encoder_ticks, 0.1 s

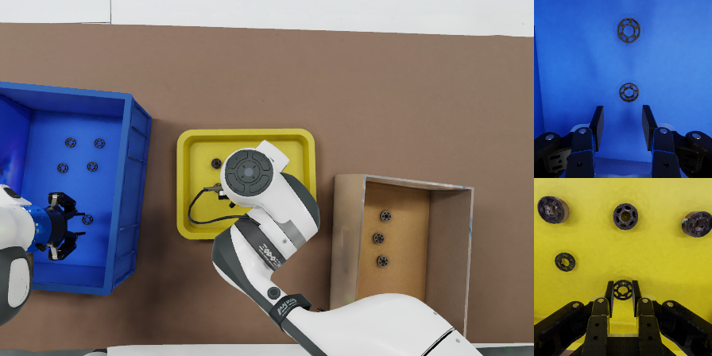R joints 37 25 3 -100 1 125 35, 484 12 40, -5 2 -100, 10 -99 -2, 24. L joints 7 -16 -16 -150 -8 136 -89, 416 398 59, 0 -3 -100, 100 4 0, 40. Camera 457 2 862, 8 -4 -100, 0 -100 4
2472,2336,2077,905,2061,3471,2441,24,2124,1868,1866,339,1951,3593,1036,40

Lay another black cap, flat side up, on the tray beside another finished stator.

2483,2343,2067,916,2029,3484,2451,0,2133,1897,1859,347,1982,3614,1027,40
